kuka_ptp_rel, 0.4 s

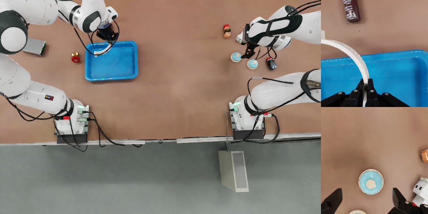R joints 16 -14 -21 -169 12 156 -95, 336 -516 90, 3 17 -98, 99 -16 1, 87. L joints -17 7 -14 -140 4 146 -28, 413 293 100, -2 2 -100, -9 -100 -2, 8. Camera -238 -3 1104, 23 0 -97, -2 -100 0

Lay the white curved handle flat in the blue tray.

L: PTP_REL {A1 -3.09, A2 -1.04, A3 -2.72, A4 -4.59, A5 -0.20, A6 3.56, A7 -9.36}
L: GRIP(0.0)
